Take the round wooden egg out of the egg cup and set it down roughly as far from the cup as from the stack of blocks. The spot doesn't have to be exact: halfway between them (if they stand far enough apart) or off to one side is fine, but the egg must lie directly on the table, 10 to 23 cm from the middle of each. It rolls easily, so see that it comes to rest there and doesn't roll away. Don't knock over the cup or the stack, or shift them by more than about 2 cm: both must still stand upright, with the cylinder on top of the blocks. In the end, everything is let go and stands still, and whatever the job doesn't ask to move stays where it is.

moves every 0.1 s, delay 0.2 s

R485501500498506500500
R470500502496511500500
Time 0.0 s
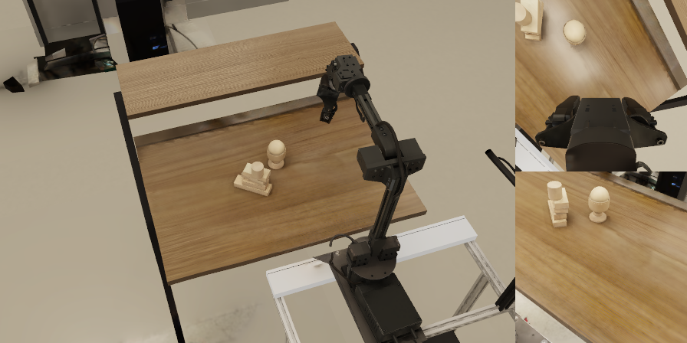C551 R538717471490597521470518406050

R471500501496508499500
R468504501495508499500
R466507501494512499500
R470507501496508499500
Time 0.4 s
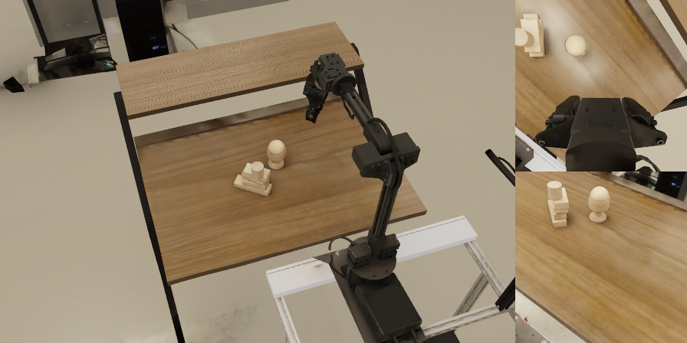C551 R530718472494598518455513412050

R472513499496508499500
R472517500495512500500
R476515500495508500500
R481521500495508499500
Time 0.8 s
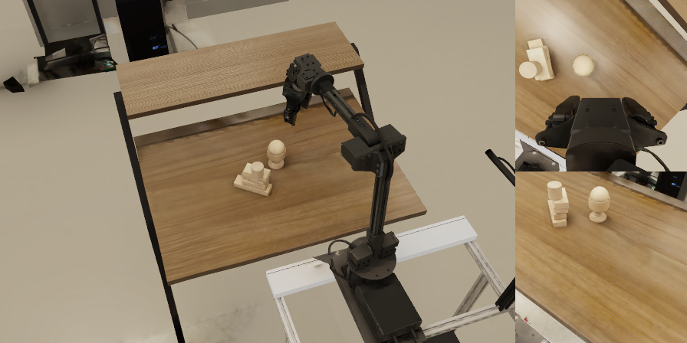C551 R518723473497599512441508419050

R484524500495511499500
R486523500496510500500
R491514501498505500500
R495511502499504501500
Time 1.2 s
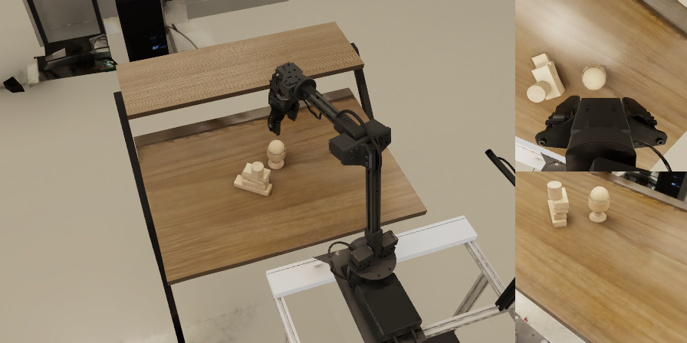C551 R513732472501600504432504427050

R496513501498506501500
R496513501498506501500
R496511502499505501500
R496509502500504501500
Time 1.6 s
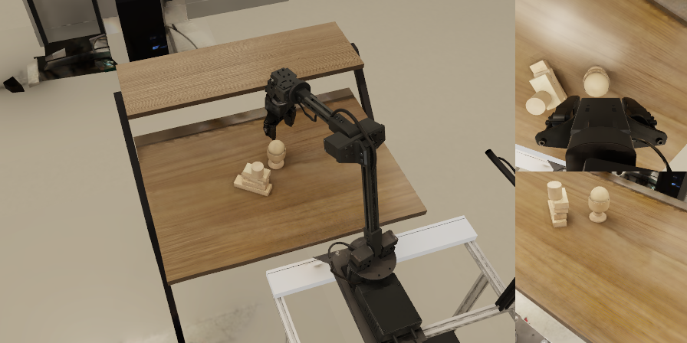C551 R512736473502600503428503431050

R496507502500504501500
R496507501499504501500
R497508500499504501500
R497508500499503502500
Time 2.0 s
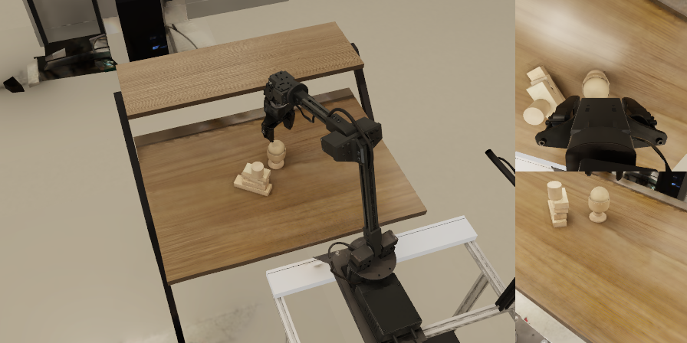C551 R511738474502600502425503434050

R497504501
R497501501
R498500501
R498500501
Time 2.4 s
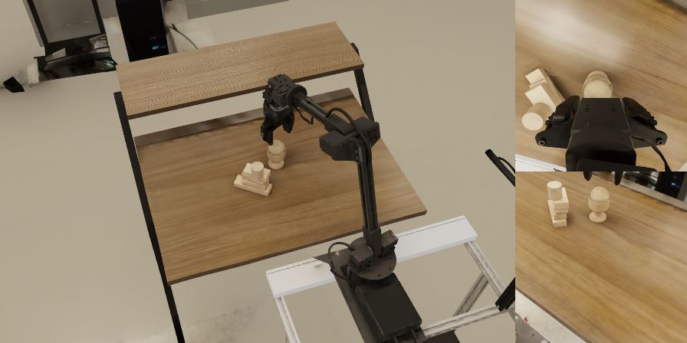C551 R511741474502600501424502435050

R498500501
R497500501
hold
hold
hold
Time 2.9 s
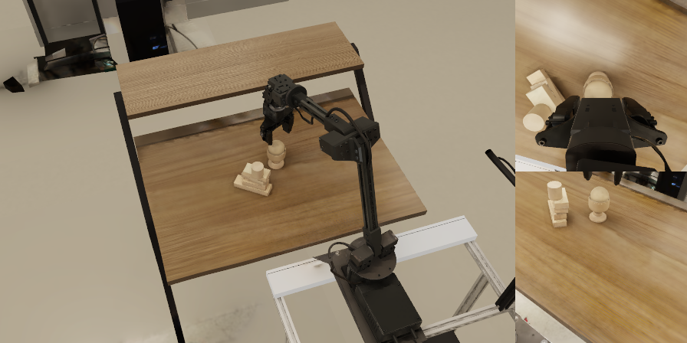C551 R511741474501600501424501435050

hold
R500507498
R500512495
R501510495
R500508497
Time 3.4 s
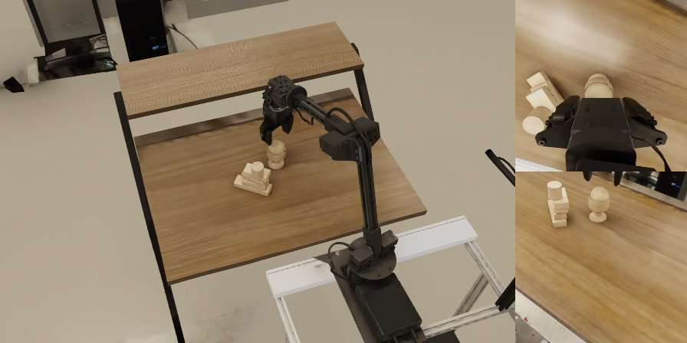C551 R511743473500600502423501436050

R500508499
R500509499
R499508499
R500508499
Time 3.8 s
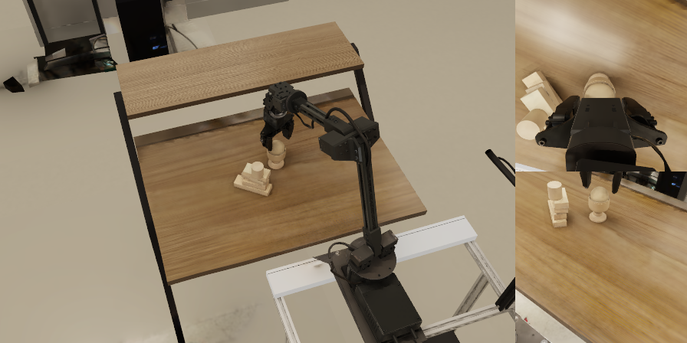C551 R511746473500600502423501436050

R500509499
R500507499
R500505498
R500502499
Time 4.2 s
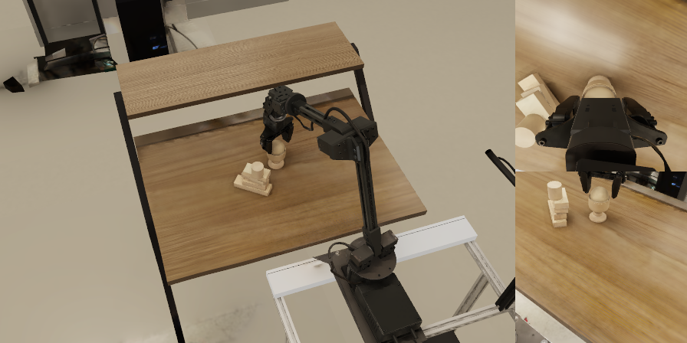C551 R511749473500600502423501436050

hold
hold
R500501499500500500494
R499500499500500500494
R499500499500500500488
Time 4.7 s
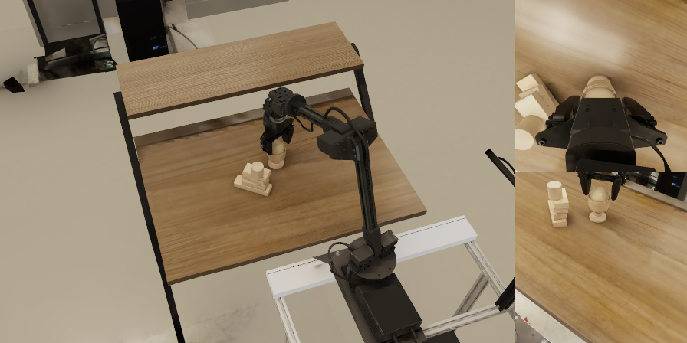C551 R511749473500600502423501436048

R500500499500500500488
R500499500500500500488
R501499500500500500488
R501499500500500500494
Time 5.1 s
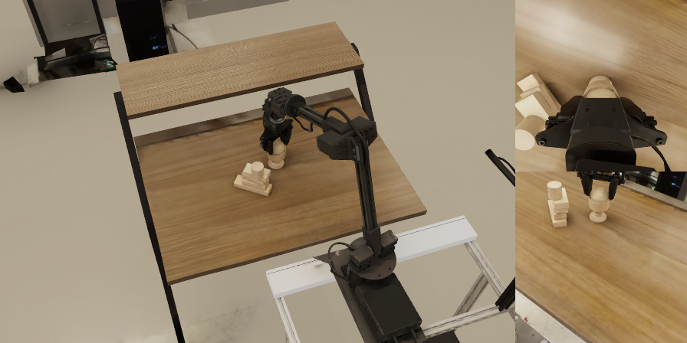C551 R510749473500600501423501436041

R500500500500500500494
R500501500500500499494
R500499500500500500504
hold
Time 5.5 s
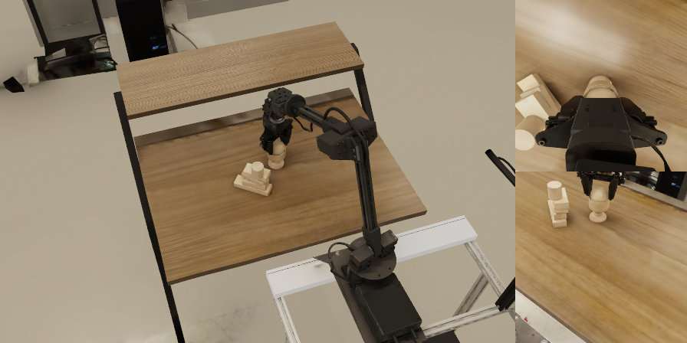C551 R510749473500600501423501436041

hold
R501496501
R500491503
R501480503
R502470501
R507474490
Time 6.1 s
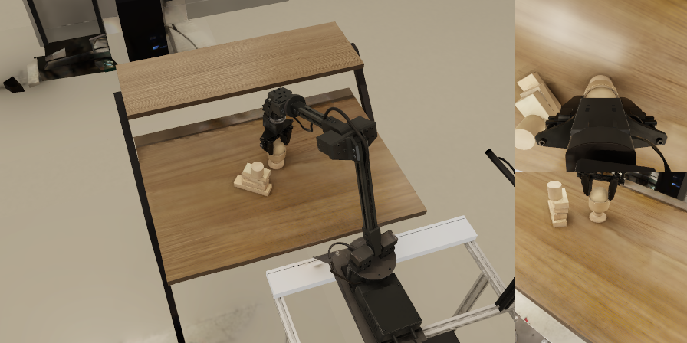C551 R511749472502600499423501436041

R514482477
R515487475
R515497475
R516503473
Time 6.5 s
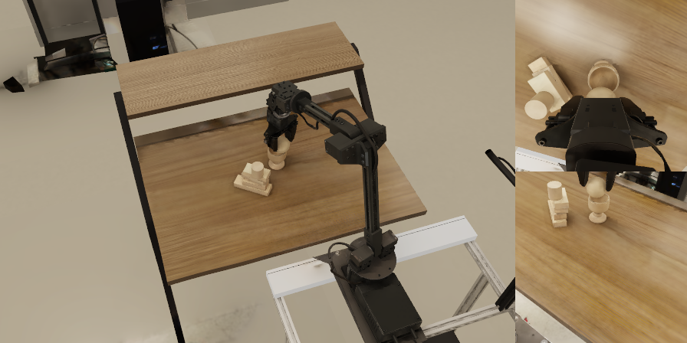C551 R515741466502600498423500436041

R516504473
R515507474
R514511473
R514511475
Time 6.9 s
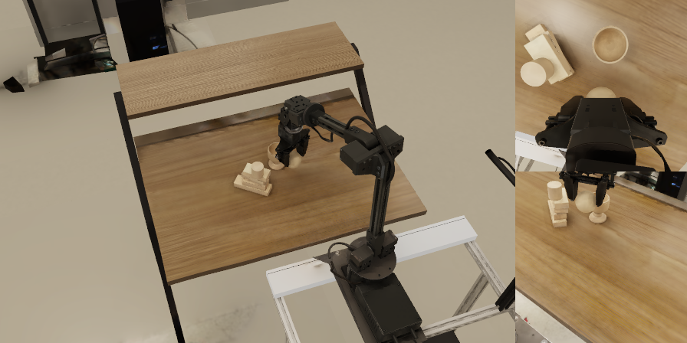C551 R521743455501600499423500436041

R510514482
R506517488
R505517490
R504514492
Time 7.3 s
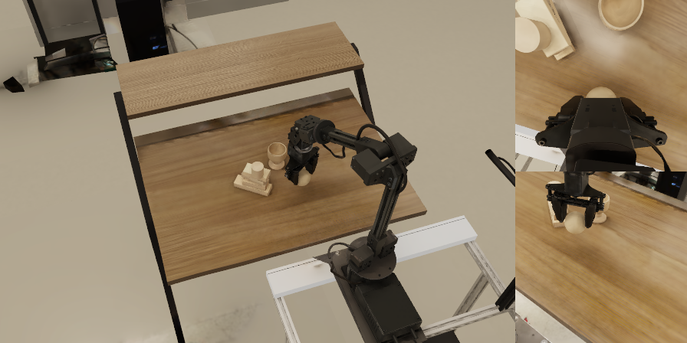C551 R525750447501600499423501436041

R503511493
R502506496
R500506499
R499507501
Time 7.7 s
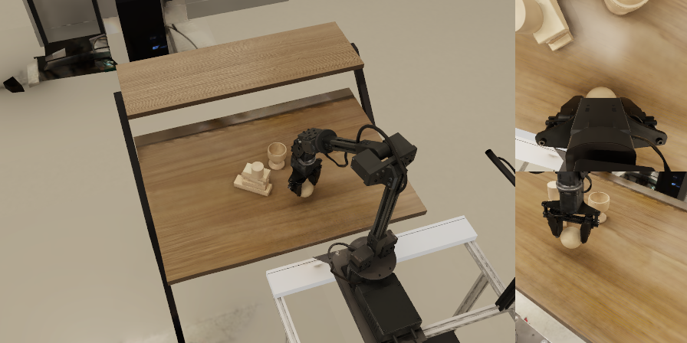C551 R527754444501600499423501436041

R500507500
R500507500
R500509500
R499508500
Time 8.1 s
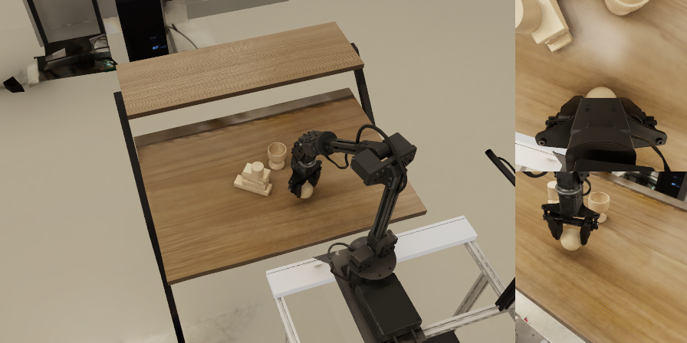C551 R526756444500600501423501436041

R499505500
hold
hold
hold
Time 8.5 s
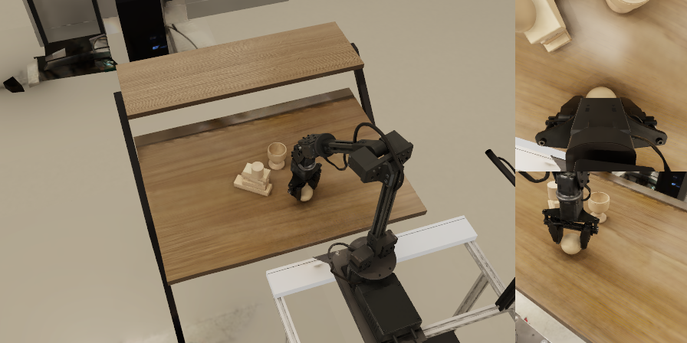C551 R526758444501600501423501436041

R500500500500500500514
R500500500500500500510
R500500500500500500508
hold
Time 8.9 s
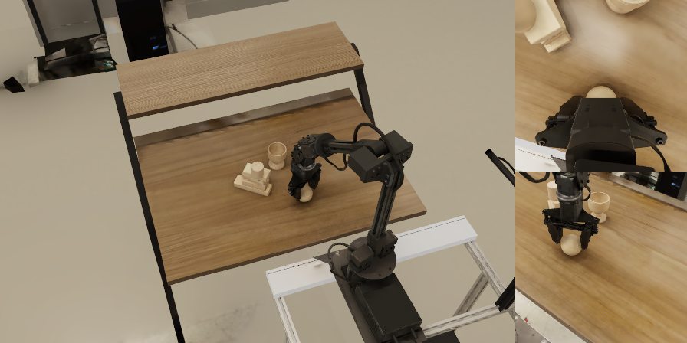C551 R526758444500600501423501436049

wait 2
R500480500
R500460500
R500447500
R498440504503500501500
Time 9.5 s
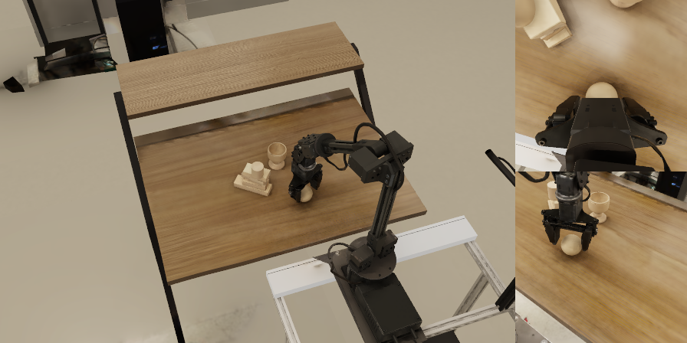C551 R527754442503600497423500436049

R500462502
R500485502
R501497499
R501498499
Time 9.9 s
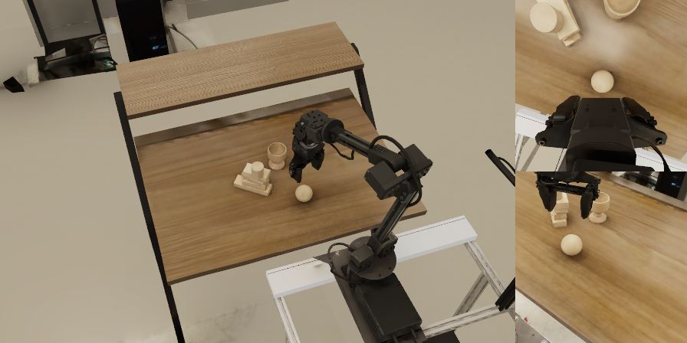C551 R526739444500600500423500436049

R501498499
R502498499
R502498500
R500498501
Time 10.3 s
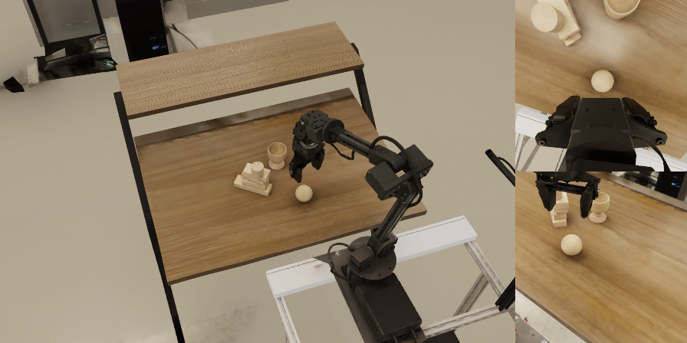C551 R526739443501600500423500436049

hold
hold
hold
hold
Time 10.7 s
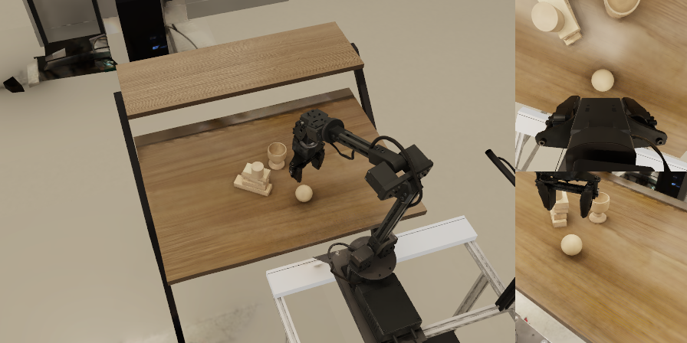C551 R526738443501600500423500436049

hold
hold
hold
hold
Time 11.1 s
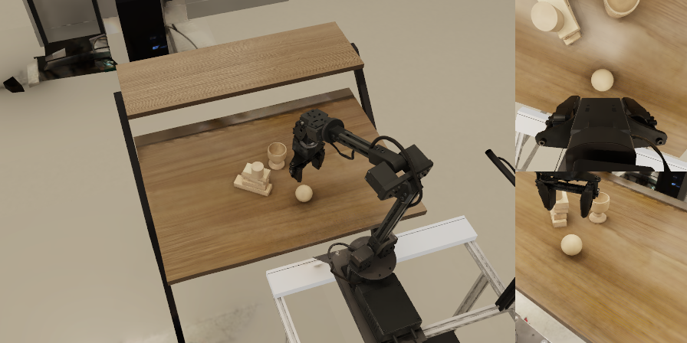C551 R526738443501600500423500436049

hold
hold
hold
hold
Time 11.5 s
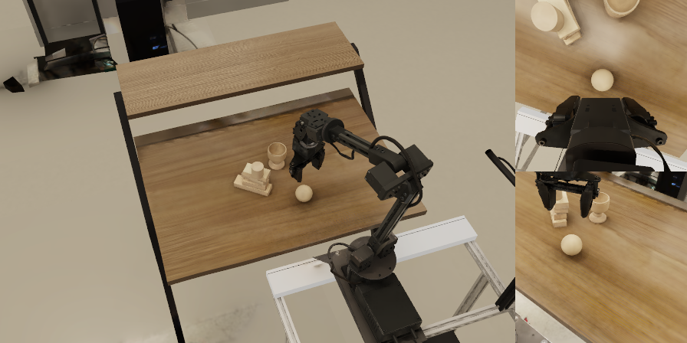C551 R526738443501600500423500436049

hold
hold
hold
hold
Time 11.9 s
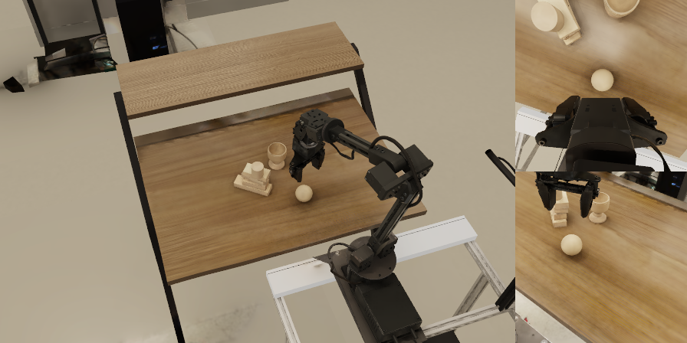C551 R526738443501600500423500436049

done
